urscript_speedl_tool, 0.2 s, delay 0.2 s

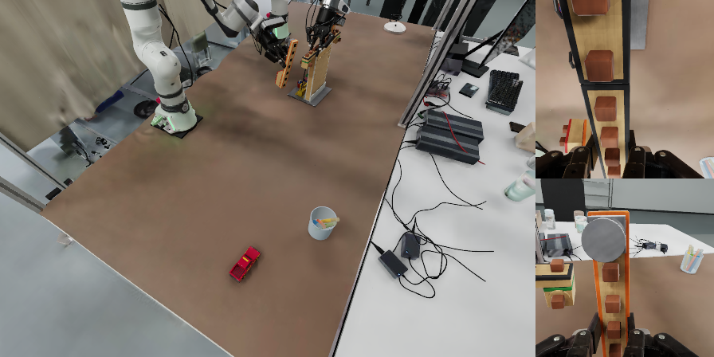R 77 598 1055, 57 40 -72, -74 -13 -66, 31. L 204 579 1116, -29 87 -40, 81 0 -59, 32. Camera 850, -1 82 58, 100 1 0

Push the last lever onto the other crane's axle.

speedl(in_tool([-0.001, -0.067, -0.011, 0.28, 0.20, 0.05]), a=5) # right
rq_move(255) # right
speedl(in_tool([0.000, 0.000, 0.000, 0.00, 0.00, 0.00]), a=5) # left
rq_move(255) # left
